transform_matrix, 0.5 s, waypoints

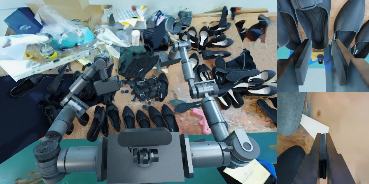R 674 -229 63, 10 1 -99, 21 -98 1, 0. L 375 197 158, -57 -13 -81, 23 -97 0, 22. Camera -9 10 1243, 37 0 -93, -4 -100 -2
right matrix: 0.972 0.212 0.099 0.674 0.211 -0.977 0.015 -0.229 0.100 0.007 -0.995 0.063; gripper: 0.000
left matrix: 0.789 0.232 -0.568 0.375 0.190 -0.973 -0.133 0.197 -0.584 -0.003 -0.812 0.158; gripper: 0.022

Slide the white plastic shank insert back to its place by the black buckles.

right matrix: 0.972 0.216 0.097 0.676 0.215 -0.976 0.017 -0.222 0.098 0.004 -0.995 0.012
left matrix: 0.789 0.232 -0.569 0.375 0.190 -0.973 -0.133 0.197 -0.584 -0.003 -0.812 0.158
